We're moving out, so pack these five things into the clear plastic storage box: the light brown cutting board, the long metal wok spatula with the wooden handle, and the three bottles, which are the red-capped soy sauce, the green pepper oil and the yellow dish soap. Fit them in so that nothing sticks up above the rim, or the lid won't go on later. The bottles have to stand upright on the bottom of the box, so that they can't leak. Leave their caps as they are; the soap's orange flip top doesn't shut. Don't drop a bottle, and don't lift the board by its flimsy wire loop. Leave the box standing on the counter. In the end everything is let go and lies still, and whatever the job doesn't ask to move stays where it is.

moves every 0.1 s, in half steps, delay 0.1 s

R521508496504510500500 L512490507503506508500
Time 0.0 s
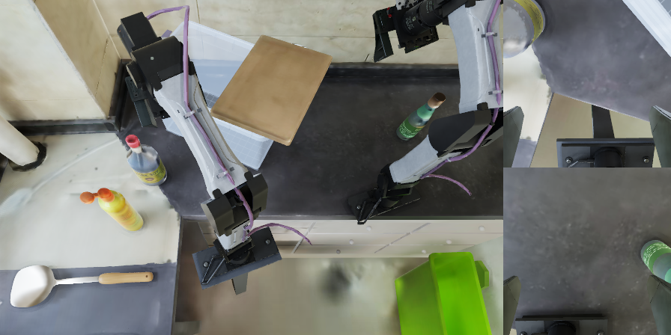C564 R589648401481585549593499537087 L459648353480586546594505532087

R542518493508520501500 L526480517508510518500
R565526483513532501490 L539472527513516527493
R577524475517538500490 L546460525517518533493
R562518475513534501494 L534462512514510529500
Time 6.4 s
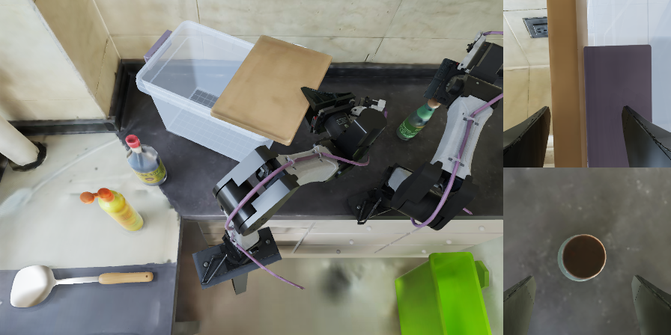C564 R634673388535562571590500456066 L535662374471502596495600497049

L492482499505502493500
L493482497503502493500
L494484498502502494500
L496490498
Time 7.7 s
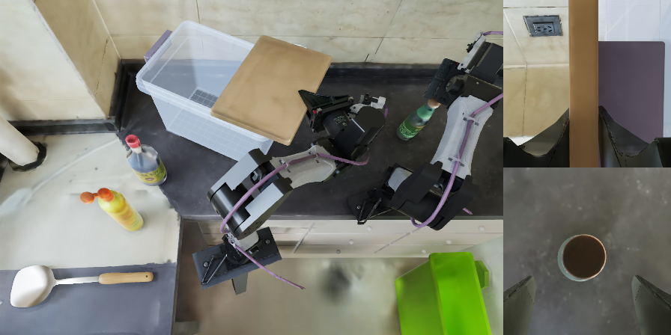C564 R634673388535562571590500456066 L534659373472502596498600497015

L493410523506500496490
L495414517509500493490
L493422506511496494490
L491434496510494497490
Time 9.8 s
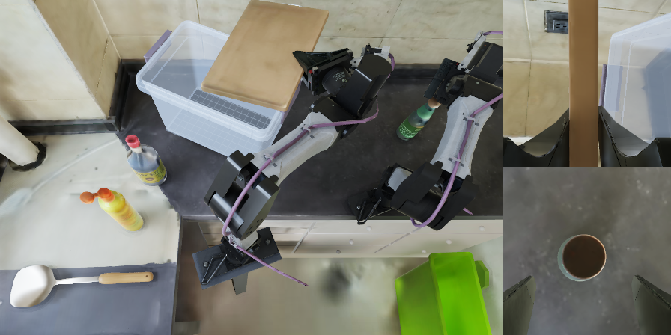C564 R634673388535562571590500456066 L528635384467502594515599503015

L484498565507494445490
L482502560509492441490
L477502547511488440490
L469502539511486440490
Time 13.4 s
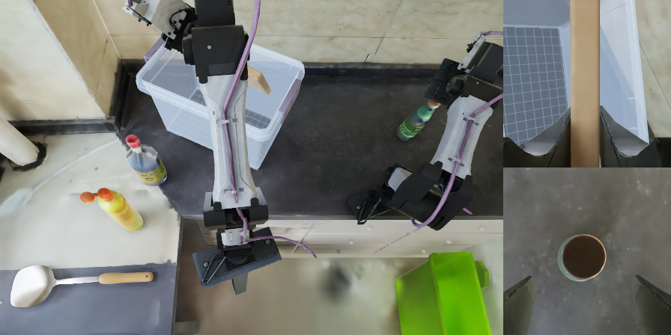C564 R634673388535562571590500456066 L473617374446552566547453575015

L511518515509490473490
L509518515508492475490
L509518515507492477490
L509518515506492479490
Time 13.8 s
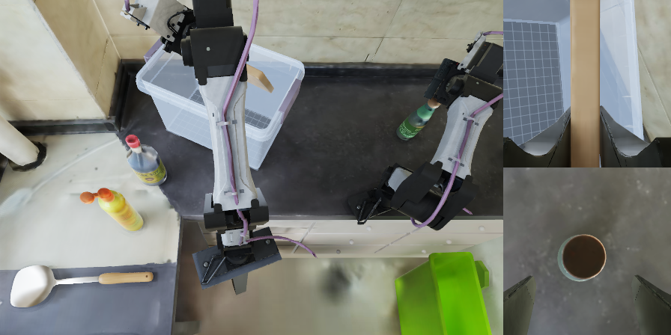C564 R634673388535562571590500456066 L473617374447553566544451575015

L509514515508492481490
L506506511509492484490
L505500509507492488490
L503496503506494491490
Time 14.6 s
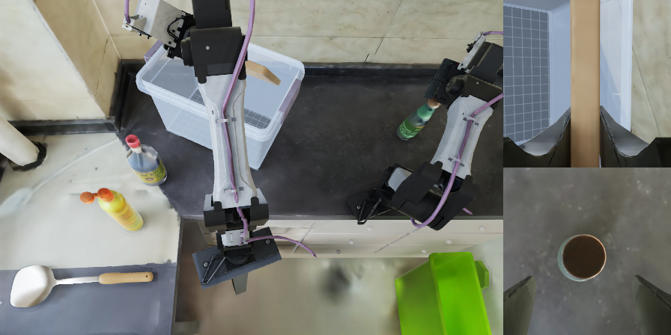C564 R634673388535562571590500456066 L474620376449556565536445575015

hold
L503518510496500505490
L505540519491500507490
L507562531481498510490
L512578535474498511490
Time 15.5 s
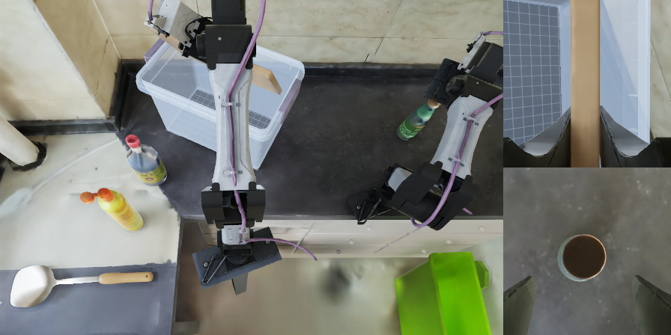C564 R634673388535562571590500456066 L479631384448560561540455580015

L505596547472494517490
L502594542474494517490
L500596537476494516490
L501600535474494517490
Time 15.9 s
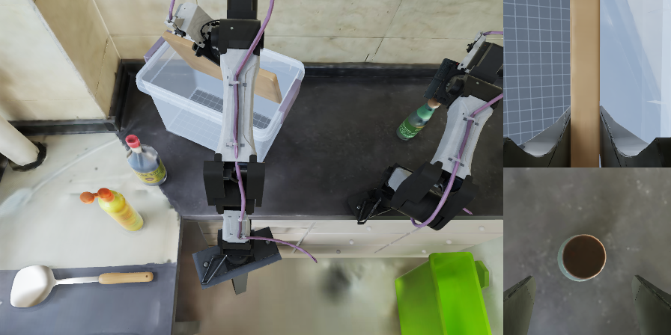C564 R634673388535562571590500456066 L482644392445564554542465584015

L502600533474494517490
L502602533473494519490
L501602530473496519490
L499600528475496520490
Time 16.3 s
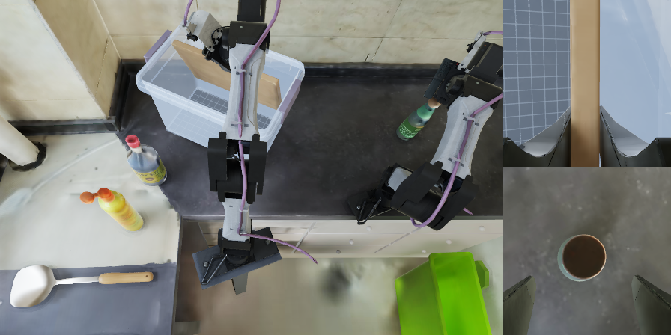C564 R634673388535562571590500456066 L485656399443566549543473586015

L492576514478496517490
L491570507480496518490
L490564504482496517490
L490564504484496517490
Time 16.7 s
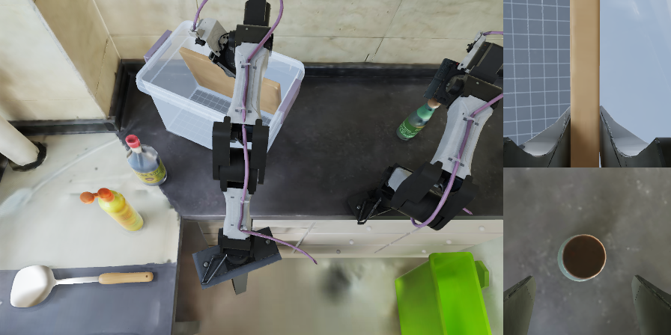C564 R634673388535562571590500456066 L487666403442568546543478588015

L491564501482496517490
L489562495480498518490
L489554495482498517490
L487550495482498517490
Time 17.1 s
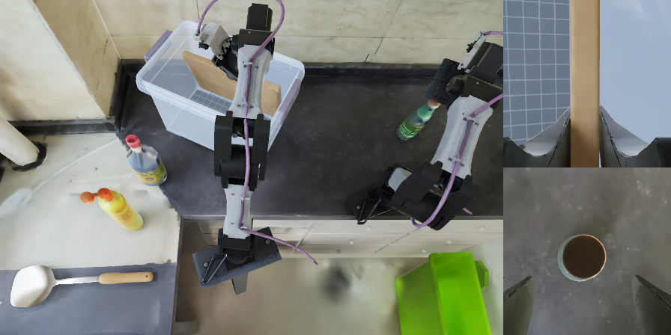C564 R634673388535562571590500456066 L488671406441568544543479588015

L487546495482498517490
L486548492482498517490
L487548495484498517490
L486546492484498517490
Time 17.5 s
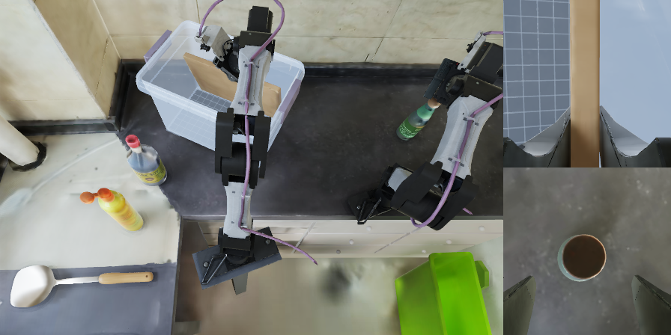C564 R634673388535562571590500456066 L488674407441568544543480588015

L487540490482498517490
L486536488482498517490
L486532488484498517490
L484528485485498516490
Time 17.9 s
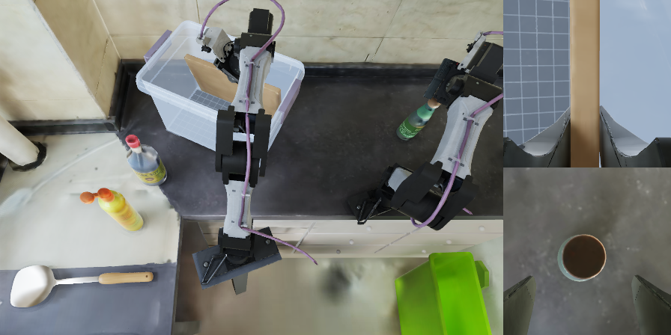C564 R634673388535562571590500456066 L488676407441568543543481588015

L484526485485498516490
L484526485485498516490
L484524487485498516490
L487520488488498513490
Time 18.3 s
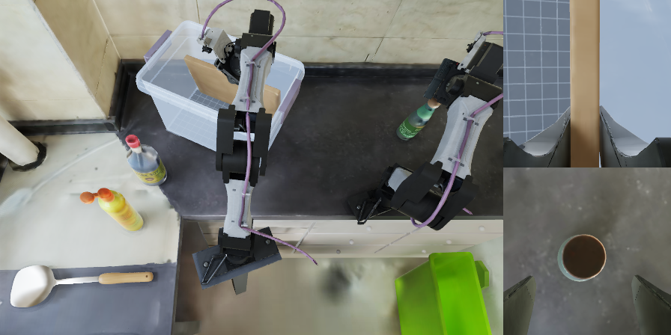C564 R634673388535562571590500456066 L488677407439567541543484589015

L490510492494500509490
L494506493496500505490
L496506494
L496504494
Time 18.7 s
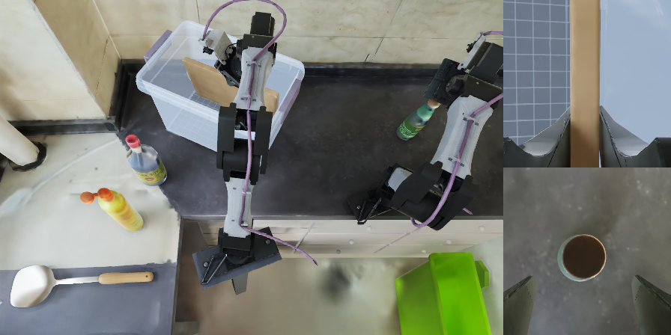C564 R634673388535562571590500456066 L487679407437566540543487590015

L496504494497500503514
L496504494497500503512
L497506497497500503509
L507510499498504495500
L511510500497504492500
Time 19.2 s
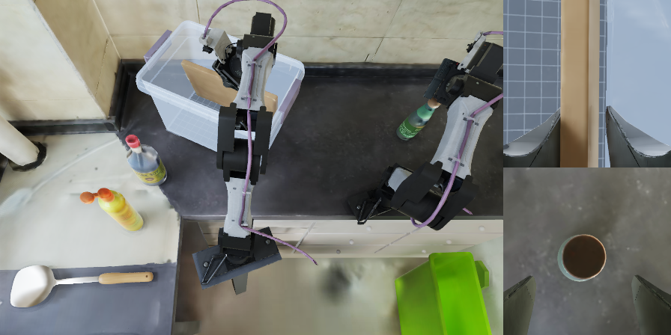C564 R634673388535562571590500456066 L485678406432563538542490590026

L513510499497504490500
L518502509503504488500
L521498517508504486500
L522488526512502486500
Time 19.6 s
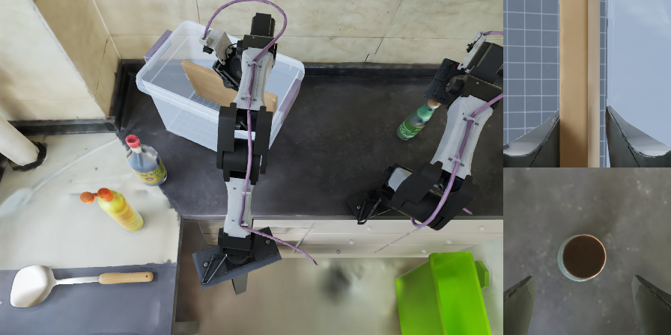C564 R634673388535562571590500456066 L486679406434564539543490590026

L523478533516502487500
L522474535519500486500
L522468537520500487500
L520468536523500486500
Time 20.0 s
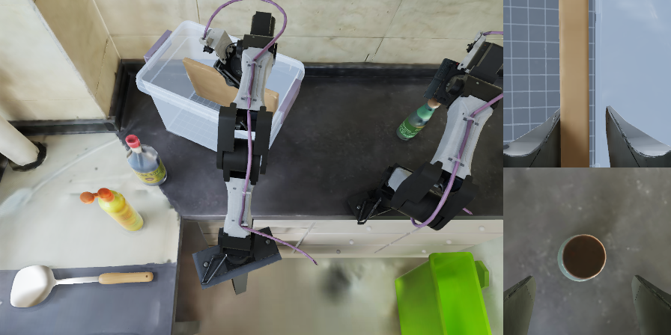C564 R634673388535562571590500456066 L487678408436565541543485589026

L519468534523500486500
L518466529525500486500
L514468523522500487500
L514468519522500487500
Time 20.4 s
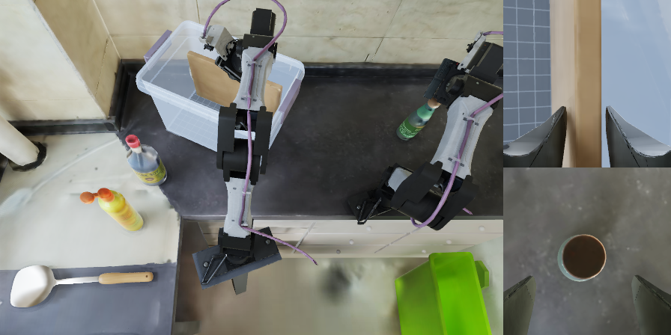C564 R634673388535562571590500456066 L489676413440564548542474587026

L513476512518500488500
L513482512515500489500
L515486517516500487500
L515482517516500487500
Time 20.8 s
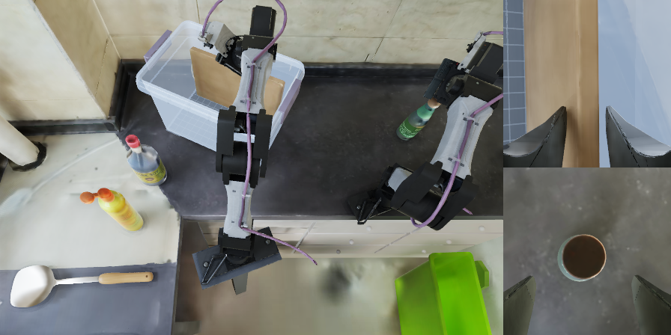C564 R634673388535562571590500456066 L490672415442561554541464584026

L514480514516500487500
L512468503515500489500
L509456493513500490500
L511446474512500492500
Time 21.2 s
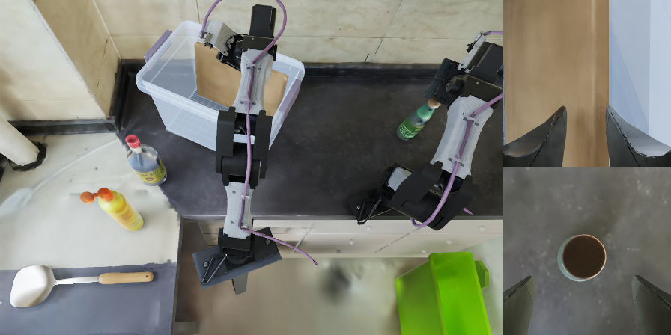C564 R634673388535562571590500456066 L492669417445559558539457581026

L513440462513500490500
L509442452512500492500
L501450449507500492500
L487460443
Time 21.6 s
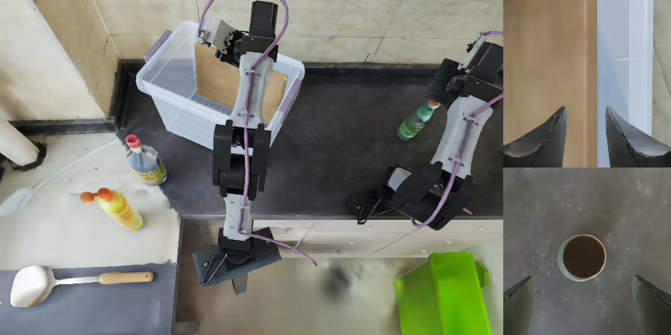C564 R634673388535562571590500456066 L492660411446557562538451578026

L475466440500498496500
L469470438497498497500
L457468435496498498504
L454472434494498500500
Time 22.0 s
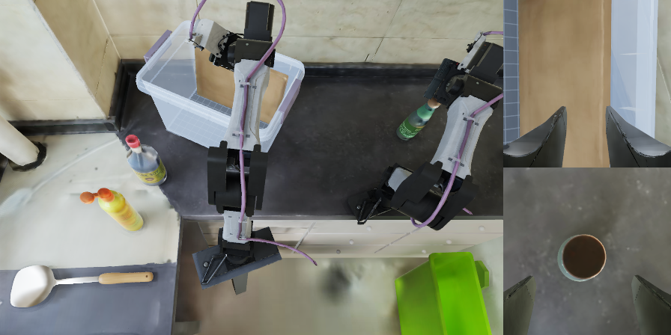C564 R634673388535562571590500456066 L488653401446557562537450579027

L454474434492498499500
L469484455
L470486456494502500500
L467488448493502501500
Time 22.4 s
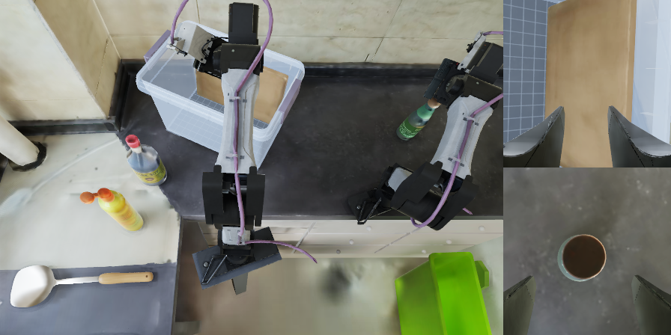C564 R634673388535562571590500456066 L481648391444559559535452581029

L457484435491500501500
L468486450
L468490450494500500505
L466498445491500501505
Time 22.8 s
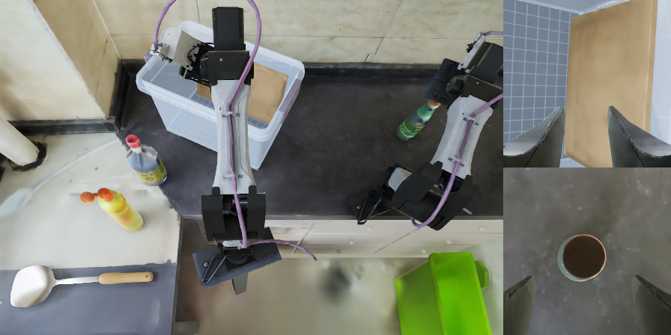C564 R634673388535562571590500456066 L474644382442559556533455583030

L458500433489498500500
L472498452494500500500
L473504450492500499500
L469518442487500499500
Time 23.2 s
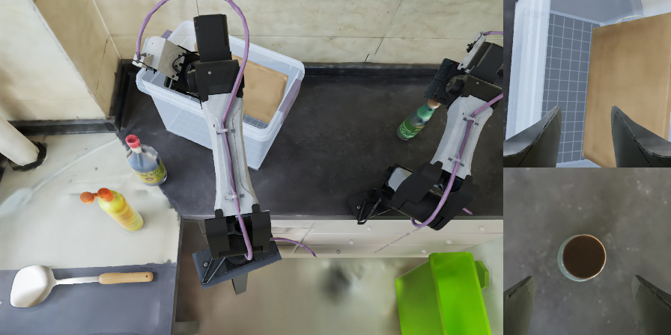C564 R634673388535562571590500456066 L468642372440560553531457585034

L461522430486498498500
L475516451490500498500
L476518452490502498505
L472526446486500498505
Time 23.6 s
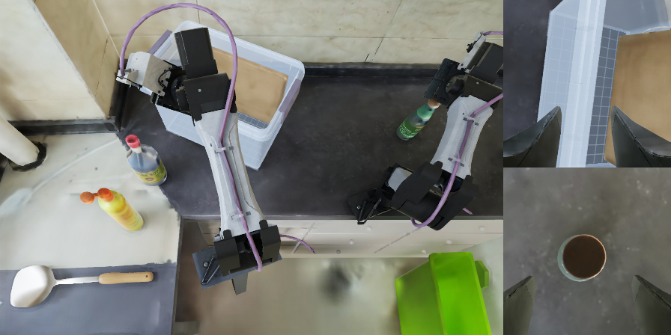C564 R634673388535562571590500456066 L462643362438562548528461588035

L467532433484498498500
L478524452488500497500
L481524451488502497500
L477532445486500497500
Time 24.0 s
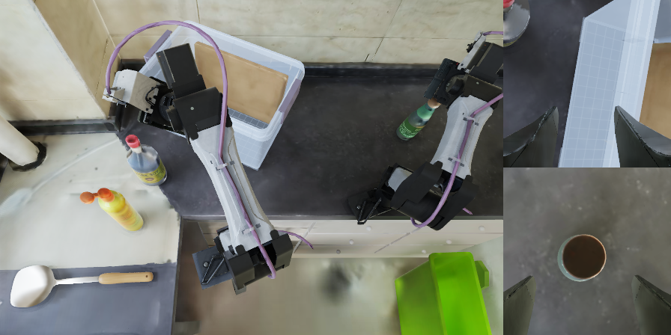C564 R634673388535562571590500456066 L456646352435564542525466591038

L471538432484498498500
L481528451488500497500
L483526452488502497500
L479532444486500497500
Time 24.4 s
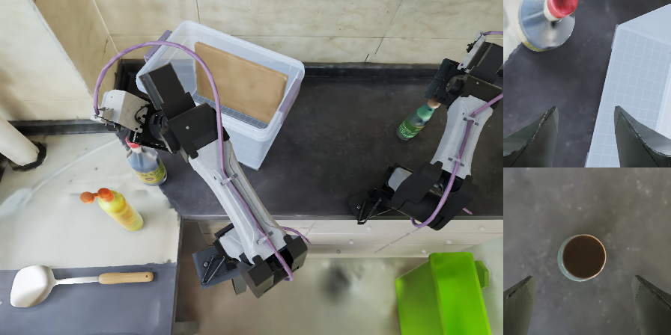C564 R634673388535562571590500456066 L451649342433566535520471593038

L473538433484498498500
L485528453488502497500
L485528453488502497507
L481532447488500497507
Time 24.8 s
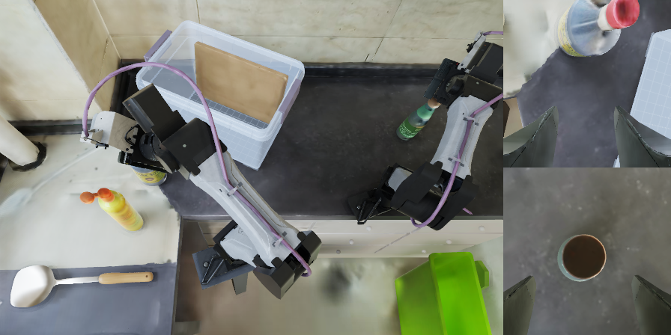C564 R634673388535562571590500456066 L447653332432568527516477596039

L474538436486496497500
L483526456490502498500
L482526458490502498500
L479528451489500500500
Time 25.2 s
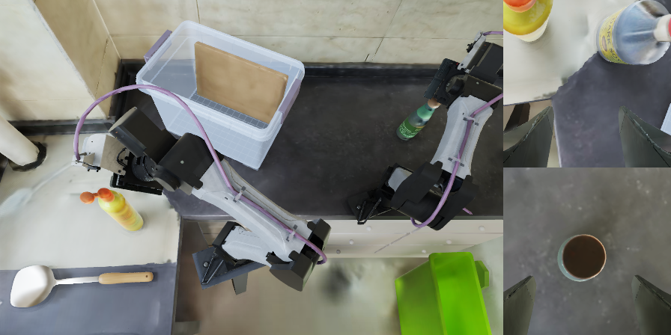C564 R634673388535562571590500456066 L443658321430569519510483598044

L474536436487498499500
L483528456492502499500
L482528458492502499500
L476530452492502499500
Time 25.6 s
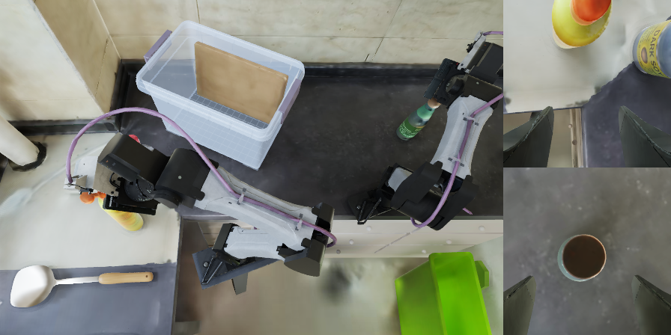C564 R634673388535562571590500456066 L439662311429569510504489599044

L472536437488498497500
L481530458491502496500
L476534462493504497500
L465540458494502500500
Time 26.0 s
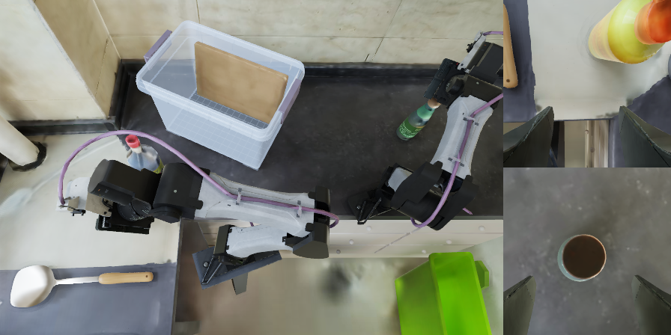C564 R634673388535562571590500456066 L435666301428569502499495600044

L459548447493500497500
L473540465494504493500
L468544472496506494500
L456546471496504498500
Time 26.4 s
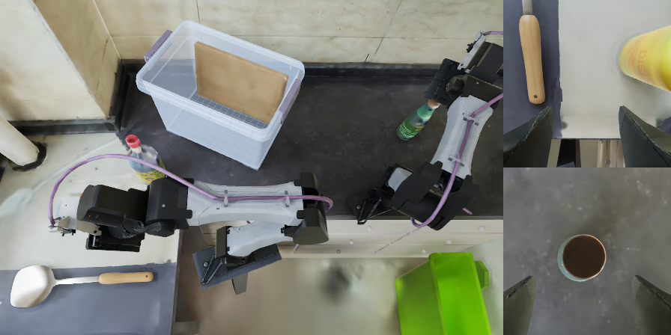C564 R634673388535562571590500456066 L430672293427568497495500600044

L447558461495500496500
L465550475499502493500
L464550477499502493500
L454550475499502497500
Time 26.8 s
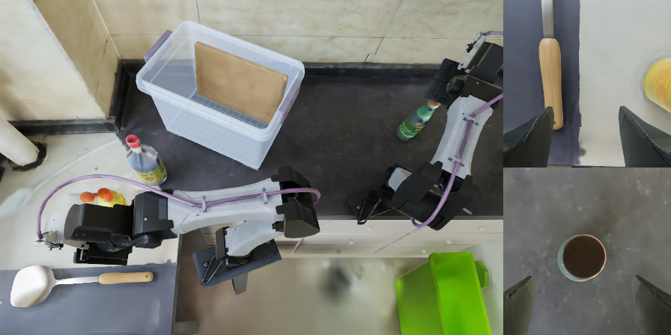C564 R634673388535562571590500456066 L422678287426567493494504600044

L446562467497500497500
L468558478500502494500
L468556478500502494500
L461552478
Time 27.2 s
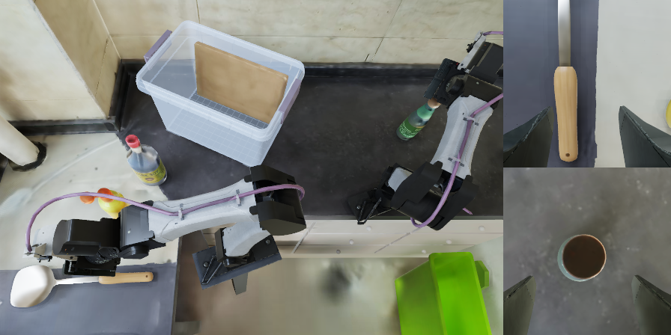C564 R634673388535562571590500456066 L414685282426566490492507599044

L458556476500502496500
L469558481500502494500
L482540491
L486534492
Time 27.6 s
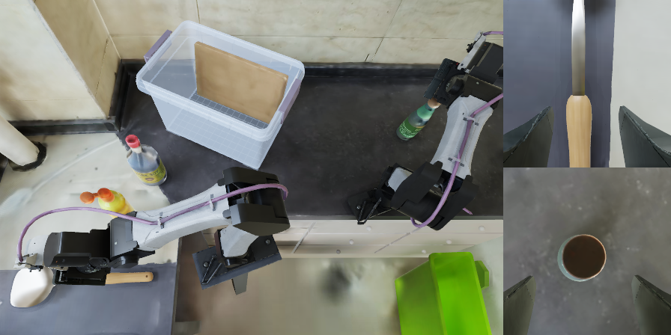C564 R634673388535562571590500456066 L408692278425565488492509599044

L484532491
L484534491503500497500
L488534493
L490532494
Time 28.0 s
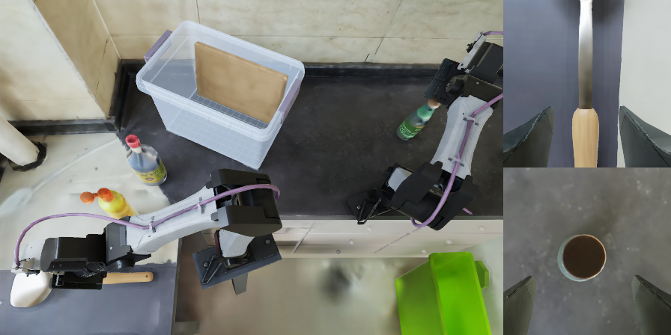C564 R634673388535562571590500456066 L405694276425564487491510599044

L490532494
L491532496504502495500
L491530496
L494526498
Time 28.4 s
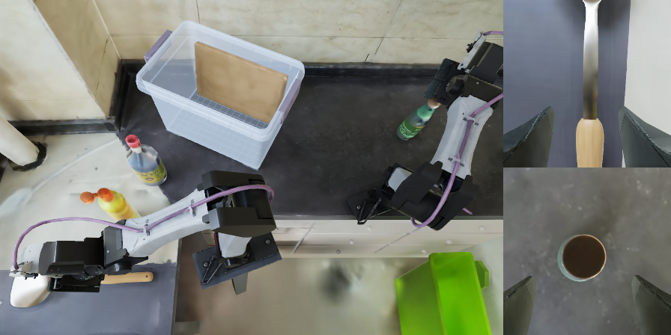C564 R634673388535562571590500456066 L403696275425564486490510599044

L496524500504502495500
L497520503
L498518504
L498518504504502495500
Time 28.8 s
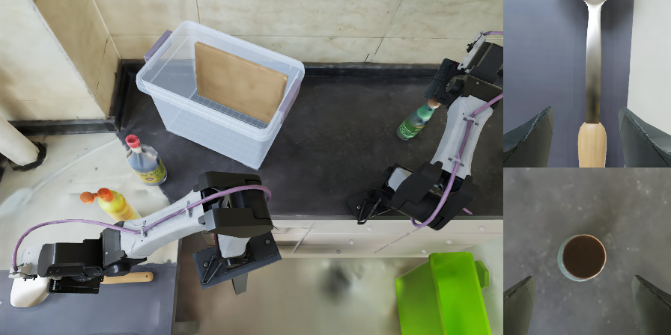C564 R634673388535562571590500456066 L403697274425564486490510599044

L499518502
L499514502
L499506502
hold
